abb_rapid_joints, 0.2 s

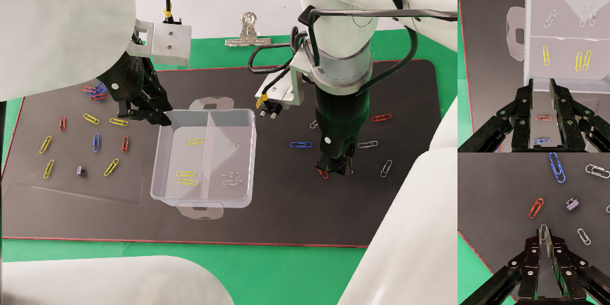R joints 118 -61 -100 81 -90 -76 79, 374 -205 31, -2 1 -100, 89 -46 -2, 7. L joints -125 81 96 -56 79 80 -46, 440 50 83, 0 -19 -98, -100 -2 1, 20. Camera 4 -205 865, 42 18 -89, 5 -98 -17
T_ROB_R: MoveAbsJ [118.2,-60.8,-99.8,81.1,-89.6,-76.0,78.7], vmax, fine, tool0;
T_ROB_R: g_MoveTo 7.0;
T_ROB_L: MoveAbsJ [-124.9,81.4,95.5,-55.8,78.6,79.8,-46.1], vmax, fine, tool0;
T_ROB_L: g_MoveTo 20.1;

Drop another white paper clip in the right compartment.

T_ROB_R: MoveAbsJ [121.1,-62.2,-97.8,80.2,-86.5,-78.0,75.7], vmax, fine, tool0;
T_ROB_R: g_MoveTo 0.0;
T_ROB_L: MoveAbsJ [-125.8,81.3,96.3,-53.6,79.3,81.7,-40.9], vmax, fine, tool0;
T_ROB_L: g_MoveTo 19.9;
